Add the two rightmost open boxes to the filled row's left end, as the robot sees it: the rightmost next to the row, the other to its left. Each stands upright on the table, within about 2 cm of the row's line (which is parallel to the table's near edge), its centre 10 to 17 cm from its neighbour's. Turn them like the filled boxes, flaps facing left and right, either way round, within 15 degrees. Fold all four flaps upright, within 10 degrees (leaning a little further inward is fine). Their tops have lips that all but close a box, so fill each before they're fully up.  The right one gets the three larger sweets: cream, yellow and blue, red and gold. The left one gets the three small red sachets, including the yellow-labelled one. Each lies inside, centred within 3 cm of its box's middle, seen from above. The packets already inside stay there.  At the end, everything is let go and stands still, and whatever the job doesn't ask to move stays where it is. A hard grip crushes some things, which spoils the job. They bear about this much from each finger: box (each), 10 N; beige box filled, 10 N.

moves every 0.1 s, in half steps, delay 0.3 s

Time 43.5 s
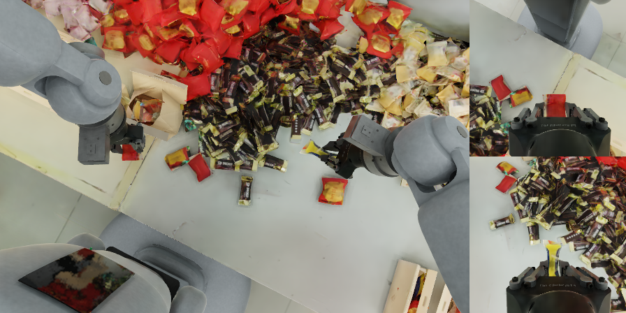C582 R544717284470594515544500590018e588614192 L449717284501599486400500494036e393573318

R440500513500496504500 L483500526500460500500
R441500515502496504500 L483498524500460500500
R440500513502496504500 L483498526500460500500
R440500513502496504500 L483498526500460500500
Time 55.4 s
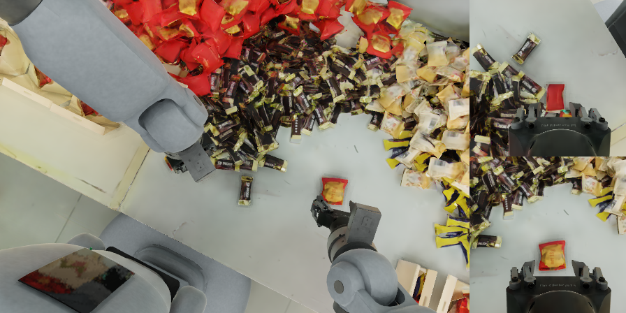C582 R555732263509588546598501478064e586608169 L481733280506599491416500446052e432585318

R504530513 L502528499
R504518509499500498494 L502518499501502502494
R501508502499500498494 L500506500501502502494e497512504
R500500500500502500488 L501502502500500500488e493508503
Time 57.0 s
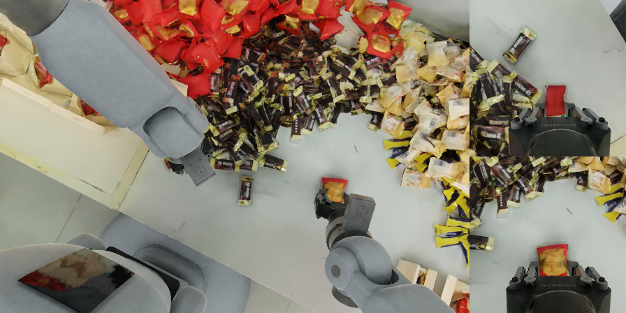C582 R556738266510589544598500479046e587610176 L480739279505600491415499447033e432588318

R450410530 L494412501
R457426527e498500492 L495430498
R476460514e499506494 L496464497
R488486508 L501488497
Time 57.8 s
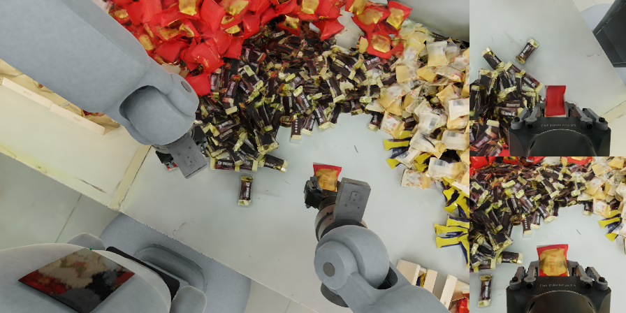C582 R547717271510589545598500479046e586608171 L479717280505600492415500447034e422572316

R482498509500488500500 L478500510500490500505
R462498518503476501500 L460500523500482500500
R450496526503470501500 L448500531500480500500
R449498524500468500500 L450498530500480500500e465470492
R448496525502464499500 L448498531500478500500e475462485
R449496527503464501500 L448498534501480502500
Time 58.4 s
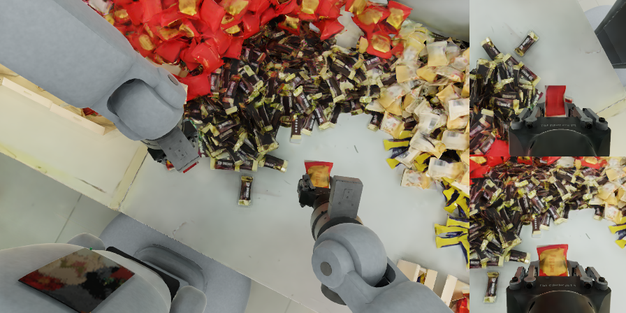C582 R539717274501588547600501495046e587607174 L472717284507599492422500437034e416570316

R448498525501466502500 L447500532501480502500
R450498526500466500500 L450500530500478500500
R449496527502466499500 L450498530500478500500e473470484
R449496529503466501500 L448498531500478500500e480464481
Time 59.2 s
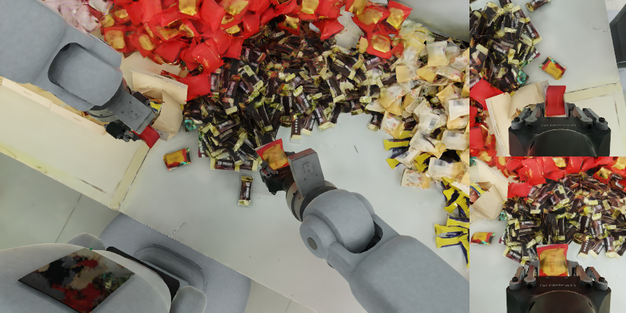C582 R517715284477587544590502544046e588604194 L451716297508599494444499417034e400562313

R450498526502464499500 L451498532502478499500e470480483
R451498528502466499500 L448498536502480499500
R451498528502466499500 L448498531500480500500
R448496531503464501500 L451498532500478500500
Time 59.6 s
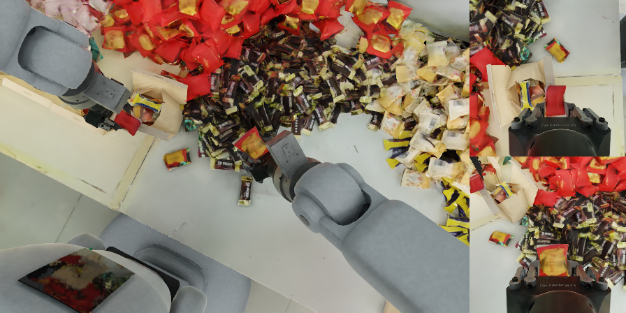C582 R506715289466586537576502565046e586600208 L441716303509599495457499410034e391560311

R448496531503464501500 L452498534502478499500
R450496530504464500500e467478575 L450500535500478500500
R450496530504462500500e465480575 L450500535500478500500e466494485
R453500527502460499500 L451500537502478499500
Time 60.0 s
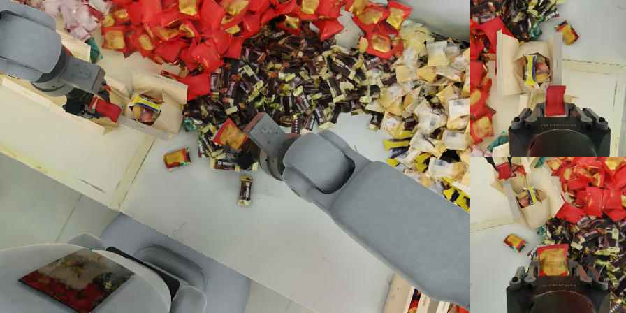C582 R496715293458586529560502580046e582598220 L432716308510599496470499405034e384559309

R457500527502468499500 L465520528502484499500
R458498529502476499505 L480538518500490500500
R452500525500488500500 L490546507
R447500528e478524537 L498542505
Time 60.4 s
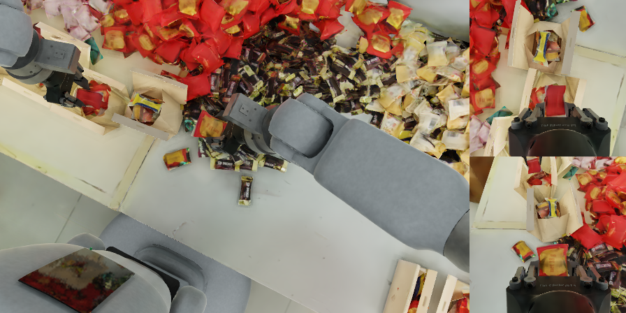C582 R486714298451585519537500593046e576596233 L424717314510599498483500401034e378560307

R445502524e479528535 L501536502
R443500525 L500532504
R443500525 L500518504502502499514
R446502526 L500506504502502499510
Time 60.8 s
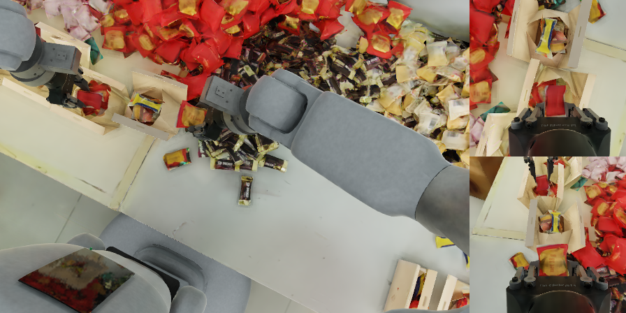C582 R476714303450585516532500595046e570598242 L422725314510599497485499401034e378565311

R445504524 L502500504502500499507
R445502524
R445504524
R446506526
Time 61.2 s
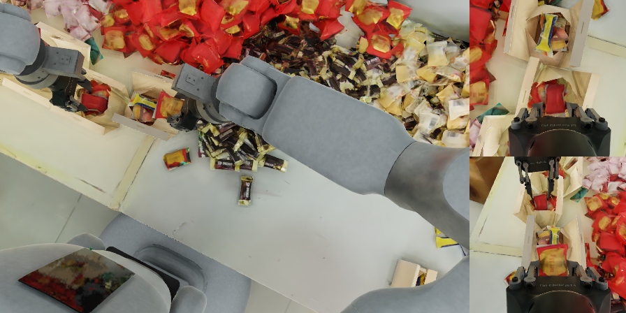C582 R465714308450585516532500595046e564602250 L422728314510599498485499401043e379568313

R466522516 L501474502
R484534508 L501450502
R498540501 L505434497500500500495
R499538498 L506430490500500500495
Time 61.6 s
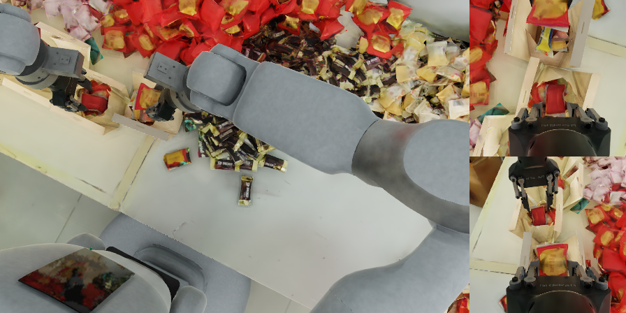C582 R455717312450585517532500595046e558606256 L422724315510599498485500401043e378564310

R502522499500500500514 L520456477500500496490
R502510499500500500509 L530484466498498492490
R501476502502500499506 L537500456498498492490
R503450501 L540500459498498492490
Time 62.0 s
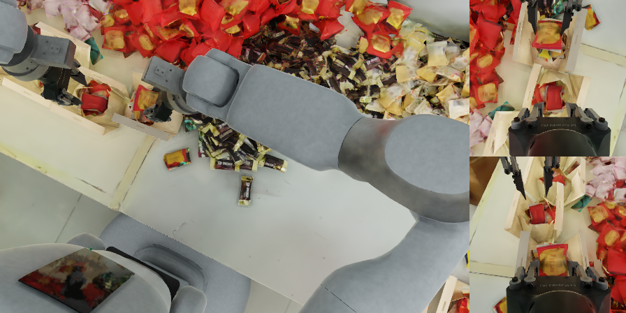C582 R455722312450585516532501595052e556608257 L425714312512599498485500401035e375559306

R503444510496500511540e524488480 L538502455497498493490
R504458513492500521540e530510475 L537502458498498492490
R511484515496504515537 L522502472497498495490
R511494513496504515518 L518502473497498495490
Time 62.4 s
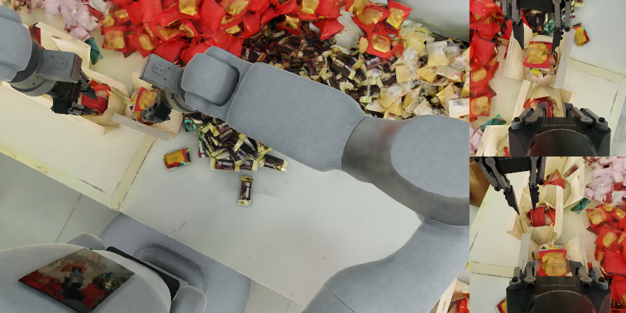C582 R454714312446583514531504595075e558607256 L433714305518598498487500401022e374560306

R503494510492502521507 L523500478499498494492
R512500516492504520500 L522500472497500495494e511504508
R509502514496502511500 L516500481e514500507
R506500508497502508500 L511502486
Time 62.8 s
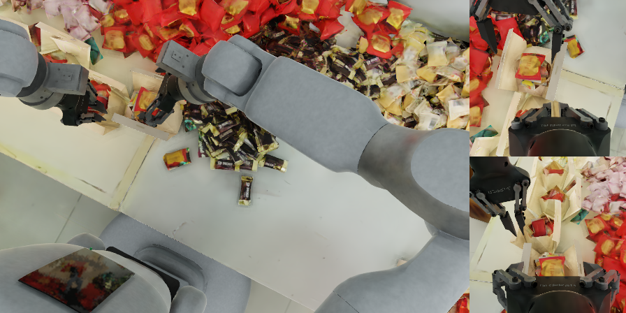C582 R455712314437576512531511594102e561610253 L437714300522598497488500401010e374561307

R503498505497500508500e508524489 L512502488499498498500
R504500505498502505500e508524489 L509502487
R503500505498502505500 L508500489
R504500503 L510500489501500497500
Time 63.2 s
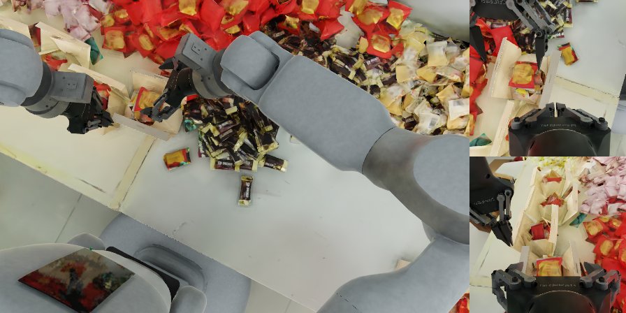C582 R456712316431572511531516594102e563613252 L440714297523597497488499401005e375562308

R504500505498500505500 L508500489
R502498504498500505500 L507500488
R504500505 L507500492499500498500
L502502495
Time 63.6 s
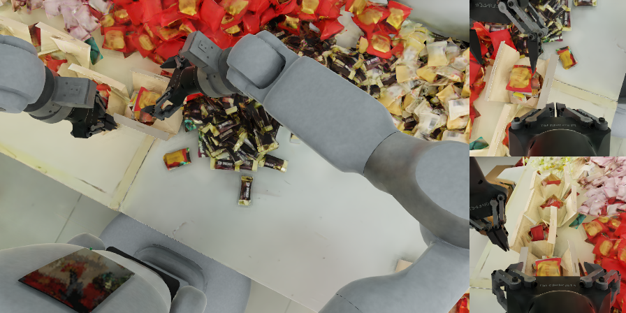C582 R456711316429570510531518593102e563616251 L442714295525597497489500401005e376563309

Re504510494
Re504510494
hold
hold
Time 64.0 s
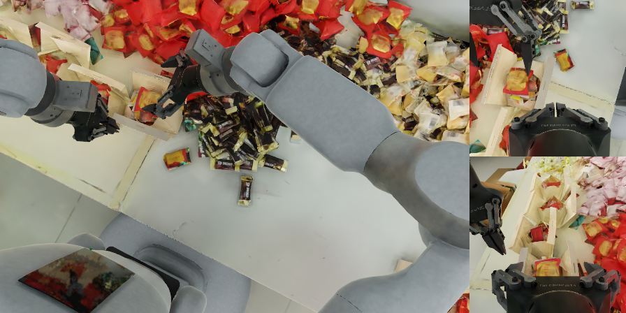C582 R456711317428569510531519593102e564617250 L443714294525597497489500401005e376564309

hold
R500514500 L498516501
R500528500 L498532501
R496538497498502501500 L497542504
R496540497 L500544504
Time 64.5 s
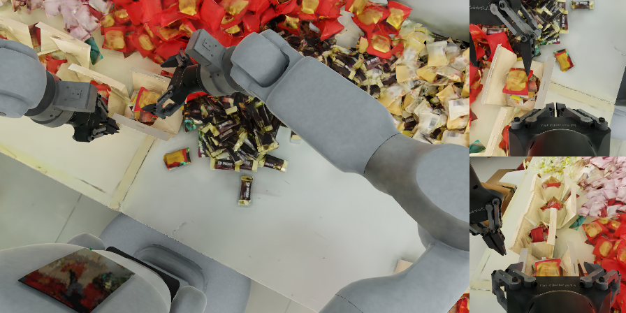C582 R457712317428569510531519593102e564619250 L443715294525597497489500401005e377565310

R496538497e496538495 L500542504
R496536500e496538495 L500540504500502500500
R490518489 L502518514e497520508
R491502482 L507498523e490502498
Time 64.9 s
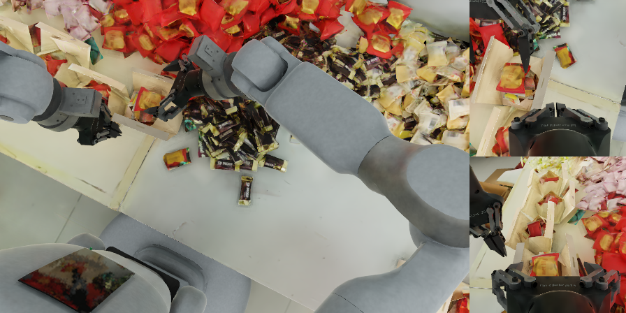C582 R457720317428569510532519593102e563623250 L442725294525597496489499401005e379571315

R488492475 L512488530
R487492473 L513488532
R487490473 L510488531
R490490474e514508482 L510488531
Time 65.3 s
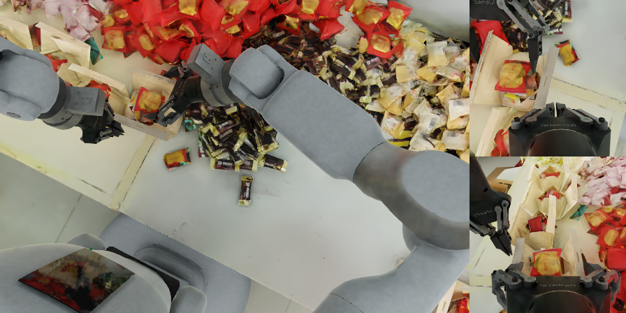C582 R455721313428569510532520593102e563626248 L443726297525597496488499401005e379573316

R493506486510500497500e511516481 L502486519
R496522495518500496500 L495484507
R493522495514500498495 L488482497
R497520495510500497495 L484478494
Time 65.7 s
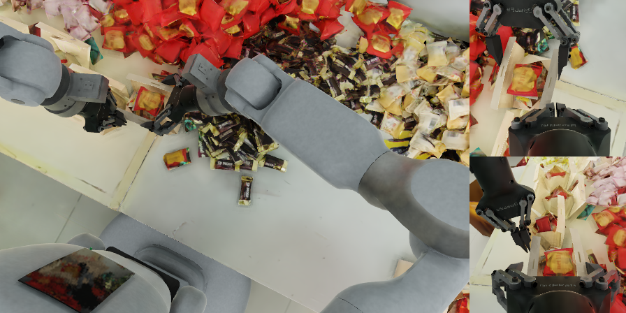C582 R454722311430570514533514593102e565627246 L444723302526597496488500401005e378571314

R498514501507500497495 L481476493
R500512500505498497495 L481476493
R498508501504498500495 L487484495e475490485
R498510501504500500495 L490486498e478494486
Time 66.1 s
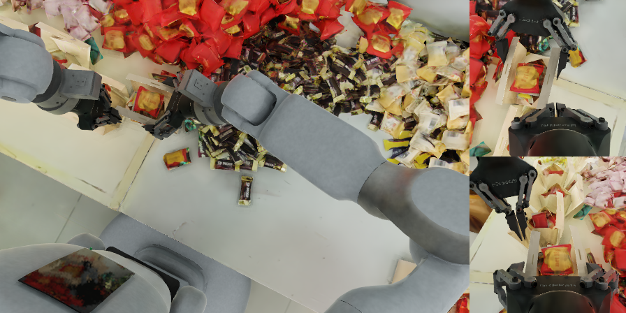C582 R454725311431570519533507594097e566629245 L441719300526597496488499401005e375568311

R499510503504500498495 L490488498
R498508501504500498495 L490488498
R498506501504500498495 L492492497
R497508499504498498495 L495492498
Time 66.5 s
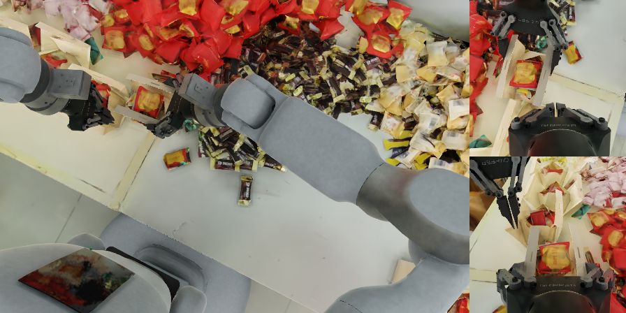C582 R455726312431570521533505594091e566630245 L439717300526597496488499401005e371566309

R496508502504498500495 L493490499
R497508504504500500495 L493490499
R498508501504500498495 L496494500
R497504499502500499495
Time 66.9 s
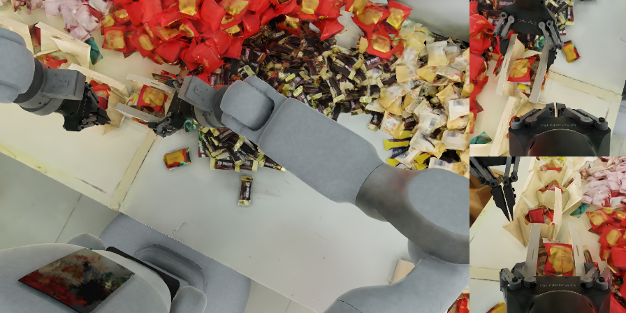C582 R455727313432570523533502594085e566630245 L437715299526597496488499401005e369565307

R496502495500500500495
R496502495500498500495
R496502495500498500495
R496502497500500500495
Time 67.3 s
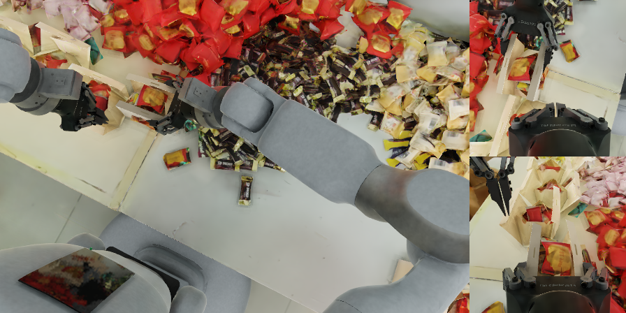C582 R455728313433570524534500594079e566630245 L437715299526597496488499401005e369564306

R497502499500500500495
R499502498500500500495
R499500498500500500495
R499500498500500500495
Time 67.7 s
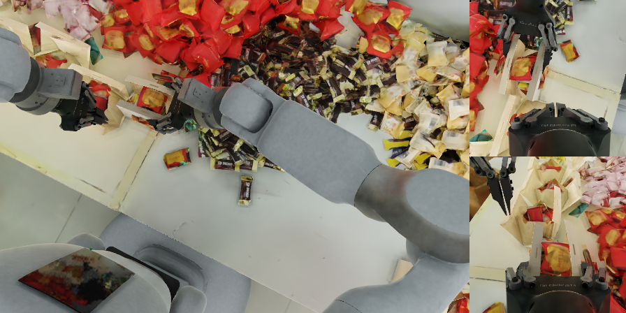C582 R455728313433570524533500594073e565631245 L437715299526597496488499401005e369564306

R500502500500500500495
R500502500500500500495
R501502502500500500495
R501502502500500500495
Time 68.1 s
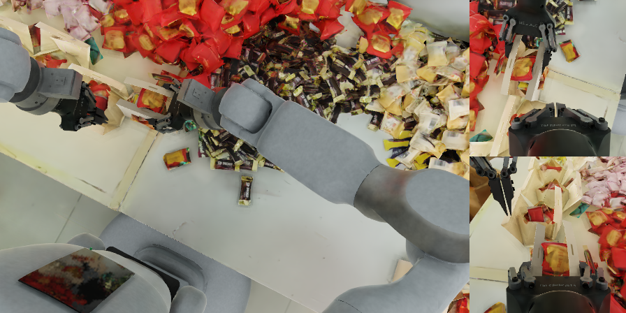C582 R454728312432570524533500594068e565631245 L437714299525597496488499401005e369564306

R501502502500500500495
R503502501500500500495
R503502501500500500508
hold
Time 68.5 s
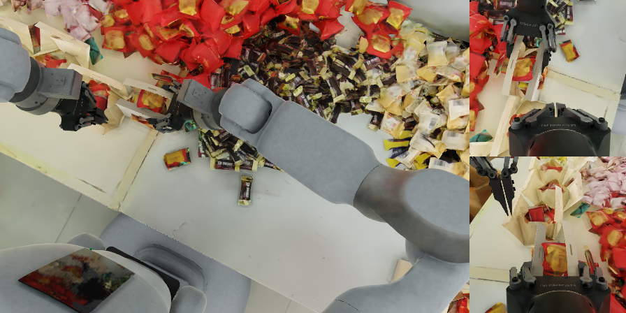C582 R454728312432570523533500594065e565631245 L437714299525597496488499401005e369564306

hold
hold
hold
hold
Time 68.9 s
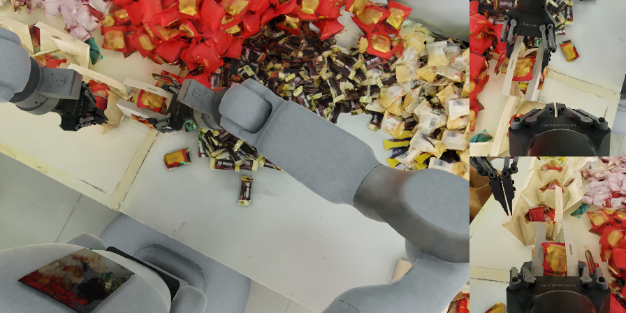C582 R454729312432570523533500594065e566630244 L437714299525597496488499401005e369564306

hold
R505482497
R510462493
R517444476
R515434462
R513446449501500502500
R514460447501504502500e538494444
R514478442e535506439
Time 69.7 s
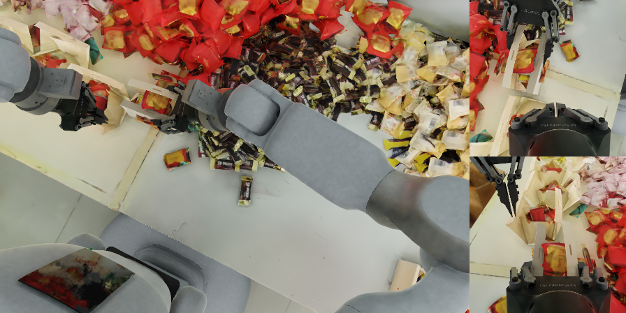C582 R459722308433571524534500594065e570627240 L437714299525597496488499401005e369564306

R513486438500504504500
R514490440499506503500
R514492438499506503500
R517492439
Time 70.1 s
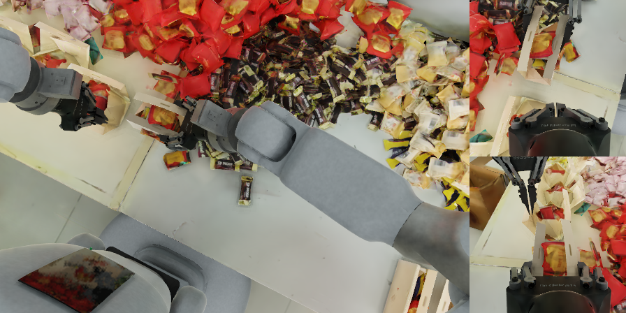C582 R465718298435571527538499593065e578625228 L437714299525597496488499401005e369564306

R520492440499504503500
R524490444499506503500e523502427
R525490446499504503500e521504423
R529490450498506505500 L519500489499494503540
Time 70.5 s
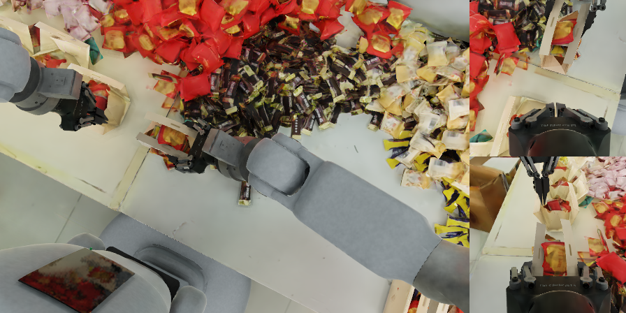C582 R471718287436571530542499591065e583624215 L437714299525597496488499401005e369564306

R532488456500506504500 L536502478500486504540
R537490456499506503500 L549502468499484507536
R537490458499506503500 L550502465497484508517e577504532
R541488465501506502500 L553502468499486507507e589498528
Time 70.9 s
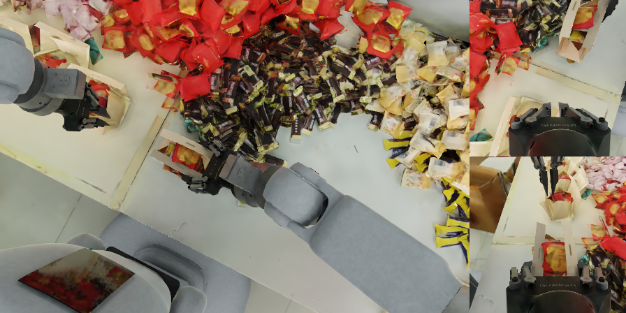C582 R478718280437571533545499589065e586623203 L440715298524597498494500400034e373565308

R542490467501506502500 L550502470501486506500
R543490469501506502500e499490425 L551502467498486505500
R543490470499506503500e497492424 L551502467498484505500
R543488475500506504500 L553502472501484506500e591502510
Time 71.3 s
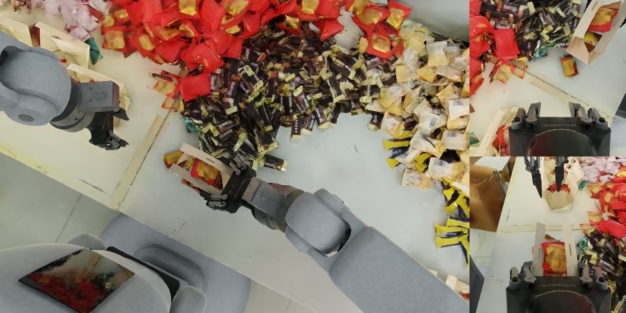C582 R489719271439571536550499587065e587620187 L451715292518598500508499400050e388566314

R544488477502506504500 L552502470499484507500e594500506
R549492477501506502500 L551502473499486507500
R550492474501506502500 L551504476501484506500
R549492477501506502500 L533502486501492502500
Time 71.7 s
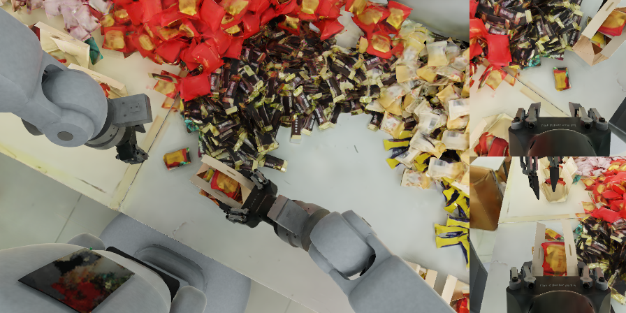C582 R498718267440571538553500585065e587617176 L459715286513599501519499402050e401568316

R548494475501506502500 L513502494
R548492475503508501500
R548494475501510502500
R544494477501520502500
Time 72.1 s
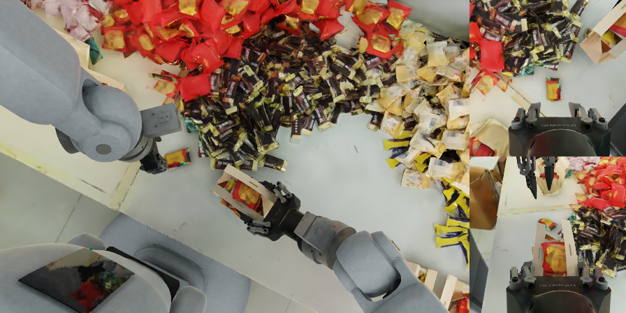C582 R510718260442570541557500582065e584613162 L465715283511599503525500403050e412569316

R545492478500532500500
R539492470501536502500
R538492468502538504500
R539494470500538504500
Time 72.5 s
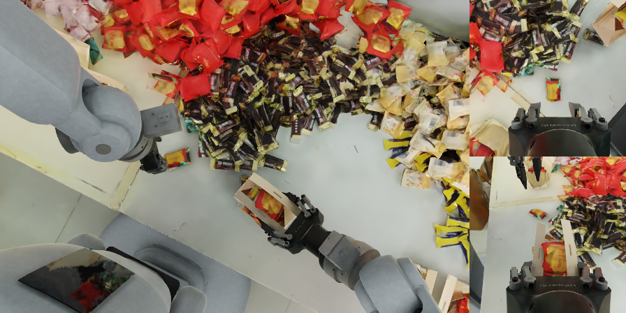C582 R520719257449571549569499573065e579610152 L465716283511599502525500403050e412569316

R539492470499538503500
R540492472501538502500
R537492471502538504500e471462467
R539494470502538504500e478462477
